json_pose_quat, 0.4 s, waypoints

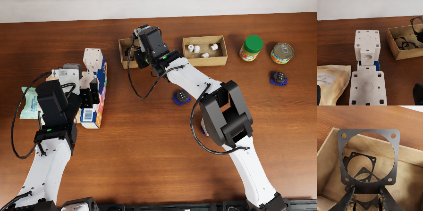R 561 88 70, 64 35 -68, 43 -90 -6, 22. L 389 269 182, 87 -8 -49, -9 -100 1, 89. Camera 19 37 900, 36 0 -93, -3 -100 -1
{"right": {"position": [0.561, 0.088, 0.070], "rotation": [0.116, -0.897, -0.188, -0.384], "gripper": 0.022}, "left": {"position": [0.389, 0.269, 0.182], "rotation": [0.026, 0.863, -0.035, 0.504], "gripper": 0.089}}

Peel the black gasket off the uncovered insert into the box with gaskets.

{"right": {"position": [0.561, 0.088, 0.069], "gripper": 0.041}, "left": {"gripper": 0.090}}
